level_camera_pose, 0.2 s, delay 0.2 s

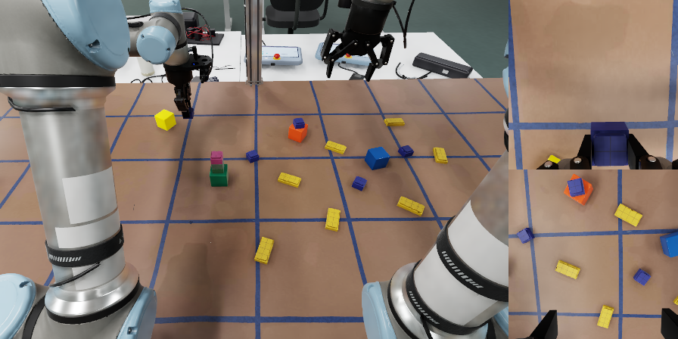R 216 357 637, -9 100 -4, 100 9 -1, 88. L -220 555 794, 0 100 0, 2 0 -100, 31. Camera 668, 0 72 69, 100 1 0
R554589409491600496600509499088 L445639449500600500502500400031

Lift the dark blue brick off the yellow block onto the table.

L471654431500600501501501400000
